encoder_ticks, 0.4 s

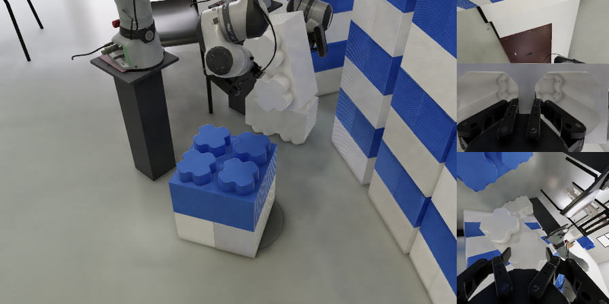R joints 6 25 -13 -127 51 98 52, 389 -171 643, -41 77 -49, -86 -16 48, 82. L joints -11 60 12 -134 -108 68 118, 377 58 550, 29 -95 14, -35 3 94, 27. Camera 1208 -1091 1353, -53 52 -67, 72 69 -4
2112,2335,1895,598,2624,3161,2641,82,1923,2732,2185,522,817,2818,3390,27

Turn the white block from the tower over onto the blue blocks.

2083,2339,1899,596,2697,3101,2691,82,1978,2805,2120,546,800,2729,3328,0
